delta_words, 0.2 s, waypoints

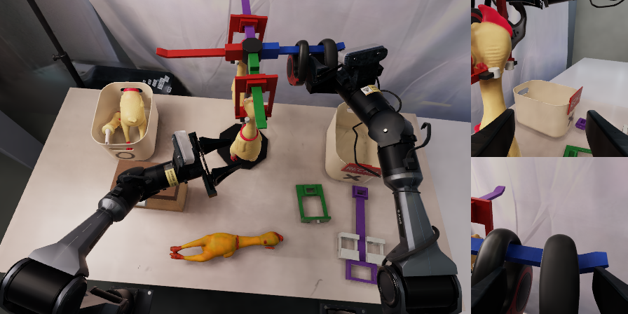R 217 452 468, -29 19 94, 95 -1 30, 68. L 0 581 294, 94 0 34, 34 -1 -94, 61. Camera 902, 2 90 44, 100 -2 0

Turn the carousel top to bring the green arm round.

R left 2 up 2 away 13 ccw 5 tipleft 1 open 1 L right 0 open 1
